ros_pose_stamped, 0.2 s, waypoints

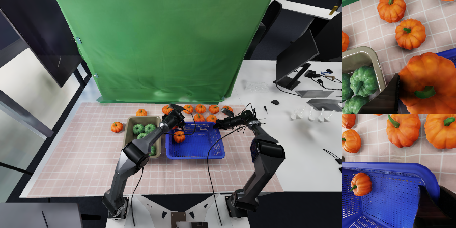R 428 -272 92, 25 52 -82, 1 -85 -53, 19. L 430 23 139, 46 5 -89, -25 -95 -18, 78. Camera -68 57 852, 62 -3 -78, -1 -100 3
right_pose: {position: {x: 0.4276, y: -0.2719, z: 0.0919}, orientation: {x: -0.953, y: 0.031, z: -0.122, w: 0.274}}
right_gripper: {position: 0.0185}
left_pose: {position: {x: 0.4305, y: 0.0229, z: 0.1394}, orientation: {x: -0.961, y: 0.142, z: -0.231, w: 0.060}}
left_gripper: {position: 0.0778}

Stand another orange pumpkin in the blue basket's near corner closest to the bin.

right_gripper: {position: 0.0132}
left_pose: {position: {x: 0.3999, y: 0.0065, z: 0.1374}, orientation: {x: -0.962, y: 0.136, z: -0.230, w: 0.060}}
left_gripper: {position: 0.0722}
